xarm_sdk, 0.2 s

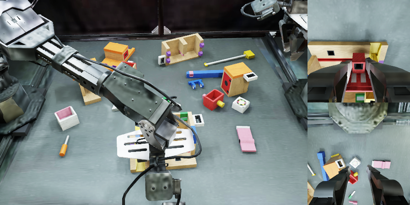R -3 -311 209, 1 1 -100, -100 0 -1, 29. L -202 23 67, 27 4 -96, -10 99 1, 20. Camera -562 8 586, 72 3 -70, 1 -100 -3
right.set_servo_cartesian([-2.7, -311.1, 209.0, -179.6, 0.4, -90.1])
right.set_gripper_position(401)
left.set_servo_cartesian([-202.3, 23.5, 67.3, 179.3, 15.9, -174.5])
left.set_gripper_position(274)

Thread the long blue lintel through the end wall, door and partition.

right.set_servo_cartesian([-2.5, -311.2, 209.0, -179.6, 0.4, -90.2])
right.set_gripper_position(412)
left.set_servo_cartesian([-197.8, 17.4, 67.9, 179.8, 14.8, -174.7])
left.set_gripper_position(0)
